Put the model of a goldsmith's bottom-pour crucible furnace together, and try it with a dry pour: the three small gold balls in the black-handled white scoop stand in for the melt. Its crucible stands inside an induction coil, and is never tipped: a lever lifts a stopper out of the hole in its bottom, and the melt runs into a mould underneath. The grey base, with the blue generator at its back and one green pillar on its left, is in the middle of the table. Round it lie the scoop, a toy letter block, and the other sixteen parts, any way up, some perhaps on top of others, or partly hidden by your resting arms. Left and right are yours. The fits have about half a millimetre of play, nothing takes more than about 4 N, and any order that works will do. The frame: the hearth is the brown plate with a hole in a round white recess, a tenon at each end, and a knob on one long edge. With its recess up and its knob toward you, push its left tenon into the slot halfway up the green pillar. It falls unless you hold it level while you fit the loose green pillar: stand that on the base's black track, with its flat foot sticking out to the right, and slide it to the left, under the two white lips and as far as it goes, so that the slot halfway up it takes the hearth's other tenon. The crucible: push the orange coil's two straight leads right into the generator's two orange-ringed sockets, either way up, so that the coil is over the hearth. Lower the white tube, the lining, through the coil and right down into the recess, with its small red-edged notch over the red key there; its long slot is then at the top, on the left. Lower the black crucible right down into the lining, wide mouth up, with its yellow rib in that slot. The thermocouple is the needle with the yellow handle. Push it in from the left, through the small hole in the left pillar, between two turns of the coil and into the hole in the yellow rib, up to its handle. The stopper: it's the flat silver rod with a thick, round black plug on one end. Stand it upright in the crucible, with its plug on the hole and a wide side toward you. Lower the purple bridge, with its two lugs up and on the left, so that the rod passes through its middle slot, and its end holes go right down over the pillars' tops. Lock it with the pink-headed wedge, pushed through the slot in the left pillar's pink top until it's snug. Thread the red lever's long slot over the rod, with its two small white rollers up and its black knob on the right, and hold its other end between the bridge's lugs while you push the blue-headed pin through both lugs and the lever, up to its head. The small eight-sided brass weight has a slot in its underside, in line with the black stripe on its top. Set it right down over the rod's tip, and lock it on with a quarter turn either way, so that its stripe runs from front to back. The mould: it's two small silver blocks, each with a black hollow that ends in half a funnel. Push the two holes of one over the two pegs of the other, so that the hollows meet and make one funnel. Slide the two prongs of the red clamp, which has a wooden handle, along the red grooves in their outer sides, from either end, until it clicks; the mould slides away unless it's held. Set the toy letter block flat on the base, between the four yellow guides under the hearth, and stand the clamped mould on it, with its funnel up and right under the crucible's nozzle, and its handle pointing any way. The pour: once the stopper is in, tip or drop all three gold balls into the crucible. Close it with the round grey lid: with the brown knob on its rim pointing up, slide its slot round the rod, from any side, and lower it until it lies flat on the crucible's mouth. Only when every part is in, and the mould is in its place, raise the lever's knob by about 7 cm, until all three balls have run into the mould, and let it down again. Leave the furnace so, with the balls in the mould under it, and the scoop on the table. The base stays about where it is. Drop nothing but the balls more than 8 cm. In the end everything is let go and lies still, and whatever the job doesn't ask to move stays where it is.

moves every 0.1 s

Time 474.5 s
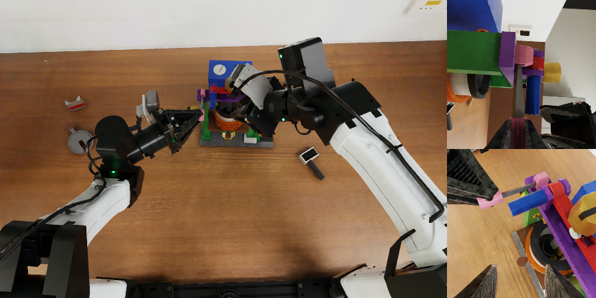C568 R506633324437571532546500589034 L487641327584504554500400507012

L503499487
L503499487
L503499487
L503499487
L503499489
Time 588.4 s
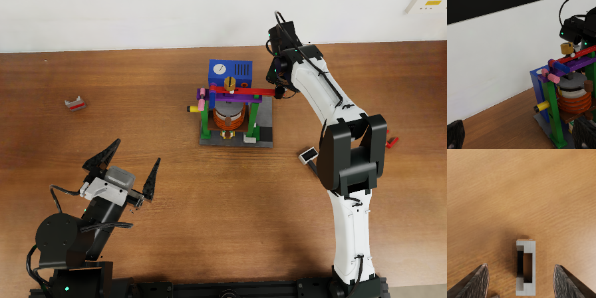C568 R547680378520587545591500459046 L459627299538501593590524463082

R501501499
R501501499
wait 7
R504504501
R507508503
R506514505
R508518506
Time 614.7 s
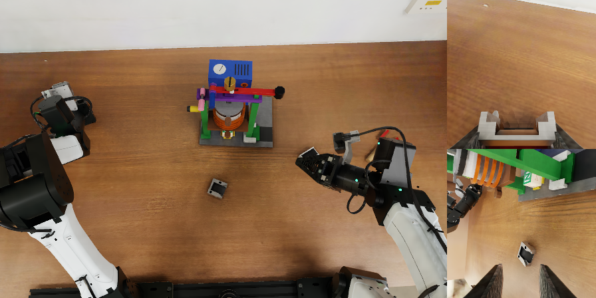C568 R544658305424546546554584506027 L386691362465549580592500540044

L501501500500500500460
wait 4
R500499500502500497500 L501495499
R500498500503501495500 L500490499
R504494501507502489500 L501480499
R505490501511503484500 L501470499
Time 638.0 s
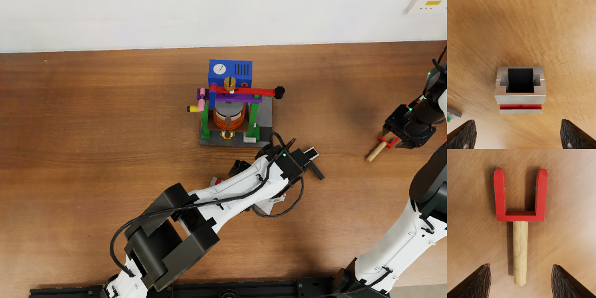C568 R616682329500600499568499427043 L501681296455587519462500408065

R501498501
R501498501
R501498501
R501498501
R501498501
R501498501
R498499502502499497487
R494499503503498494487
R487501500506497488493
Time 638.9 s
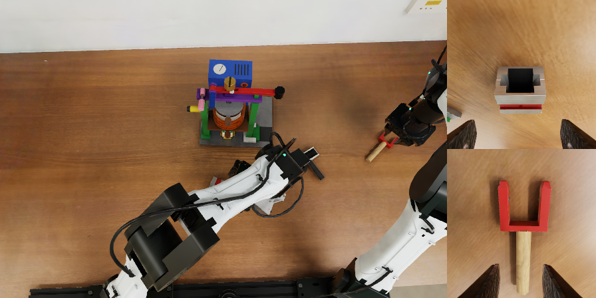C568 R617684331503600502568500427031 L501681296455587519462500408065

R480499493508497484500
R474490490511497480500
R476485487513499478500
R478487480514501478500
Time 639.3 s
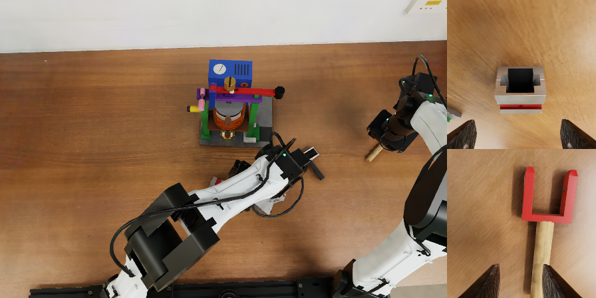C568 R610685331518597516572498431031 L501681296455587519462500408065

R479491474514502479500
R479493468514503480500
R480494466515504481500
R484494465515505484500
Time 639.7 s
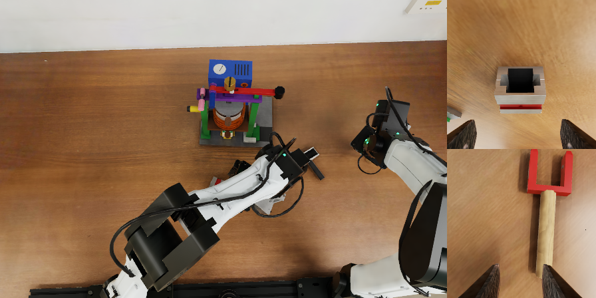C568 R602684324537585536572497431031 L501681296455587519462500408065

R489495466513505487500
R492496470511505489500
R495497477508504491500
R499501483506504493500
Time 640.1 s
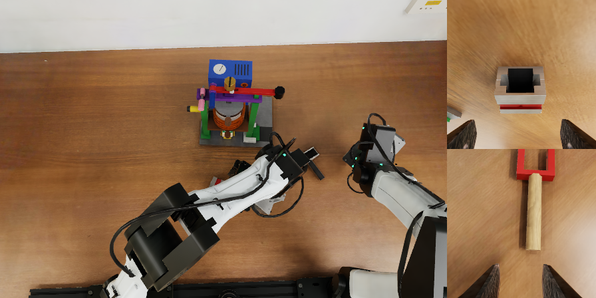C568 R600684317546577545571499429031 L501681296455587519462500408065

R503503487506504494500
R503505488505503495500
R502505488503503496500
R502506490501502497500
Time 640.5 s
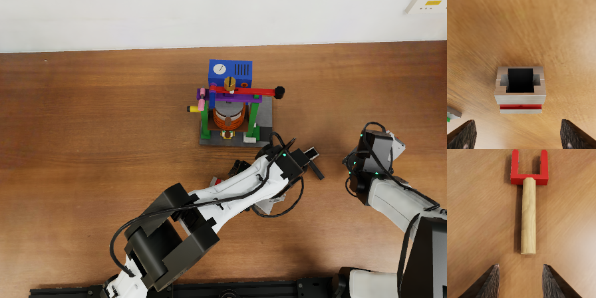C568 R601685317549572548570501428031 L501681296455587519462500408065

R503507492500502498500
R504509493
R503511492
R503509491
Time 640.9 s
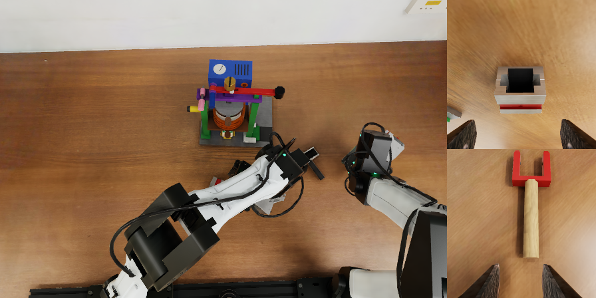C568 R601686318549572549569501428031 L501681296455587519462500408065

R503506491
R502505491
R502505490
R501505490
R501504491
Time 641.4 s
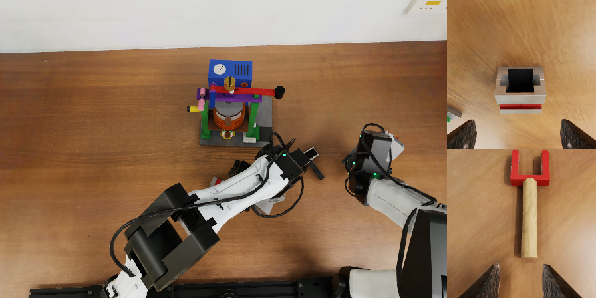C568 R601686317550572549569501428031 L501681296455587519462500408065

R501504491
R502501494
R502499497
R501497499
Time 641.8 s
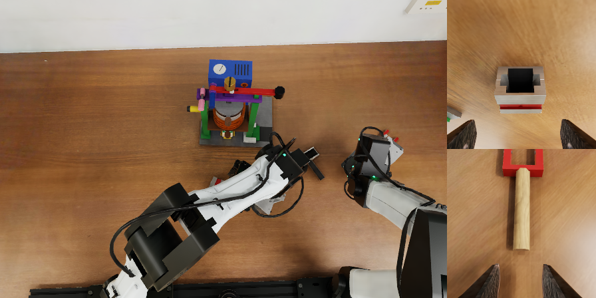C568 R601688315550572547569499427031 L501681296455587519462500408065

R501497500
R501497500
R500497501
R500497501
R500497501
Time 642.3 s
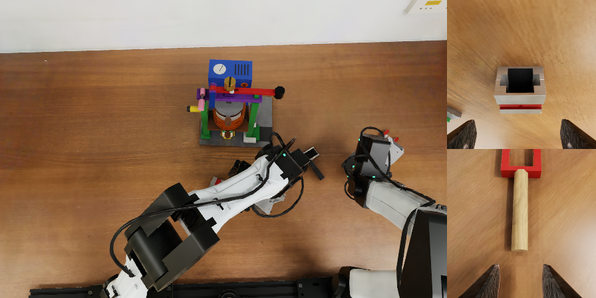C568 R602687315551572547569499427031 L501681296455587519462500408065

R500498501
hold
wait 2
R502503503
R504505505
